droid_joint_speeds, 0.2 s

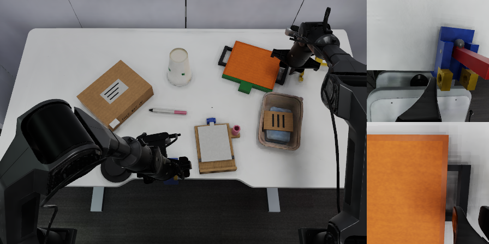R joints -1 155 -121 -3 51 20, 537 -331 57, 16 -4 -99, -35 -94 -2, 22. L joints -50 123 -43 -48 0 -10, 191 45 54, 10 -21 -97, 13 -97 22, 71. Camera 10 -2 857, 39 2 -92, 1 -100 -1

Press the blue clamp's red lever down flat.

[0.00, 0.00, 0.00, 0.00, 0.00, 0.00, 0.78, -0.05, -0.02, -0.39, 2.65, 0.78, -2.56, 0.28]
